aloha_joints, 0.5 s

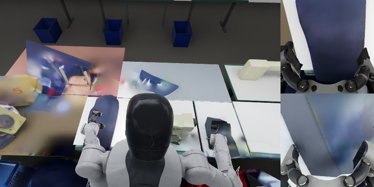R joints -101 -39 96 -80 -51 9 45, 314 -622 21, 35 -36 -87, -22 -93 30, 121. L joints 97 -91 -113 -123 87 -32 -72, 353 383 154, 55 10 -83, -15 -97 -22, 120. Camera -126 8 1301, 57 3 -82, 5 -100 0
[1.687, -1.596, -1.979, -2.152, 1.512, -0.565, -1.261, 1.00, -1.763, -0.674, 1.672, -1.399, -0.890, 0.153, 0.777, 1.00]

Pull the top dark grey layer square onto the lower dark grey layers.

[1.687, -1.596, -1.979, -2.152, 1.512, -0.565, -1.261, 1.00, -1.733, -0.637, 1.661, -1.419, -0.877, 0.130, 0.863, 0.87]
